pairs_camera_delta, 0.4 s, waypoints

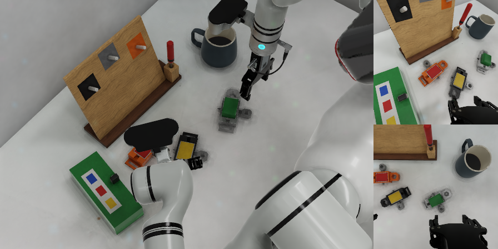R 153 -89 1165, 0 50 87, 63 -67 38, 62. L -9 90 1108, 10 7 99, 97 -25 -8, 48. Camera 1079, 0 -50 -87

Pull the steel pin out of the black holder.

R: position x=+0 y=+0 z=+0 | L: position x=-7 y=+15 z=+23 rotation rx=+17.6 ry=+1.7 rz=+19.8 grip=-1
